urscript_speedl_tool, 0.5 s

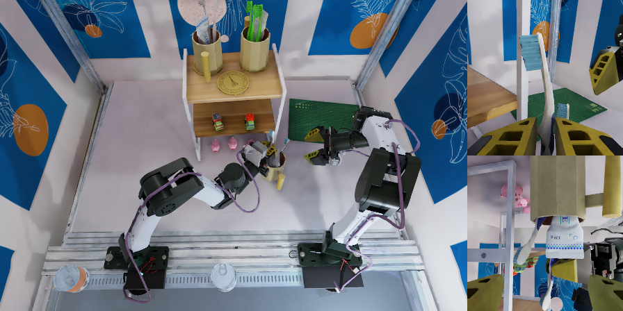R 242 785 480, -83 54 14, -17 -1 -99, 62. L 114 783 483, 66 -14 74, 74 -8 -67, 11. Camera 960, -1 87 50, 100 1 0

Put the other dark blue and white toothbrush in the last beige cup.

speedl(in_tool([0.000, 0.000, 0.000, 0.00, 0.00, 0.00]), a=5) # right
rq_move(86) # right
speedl(in_tool([-0.023, -0.001, 0.001, 0.00, -0.02, 0.00]), a=5) # left
rq_move(255) # left
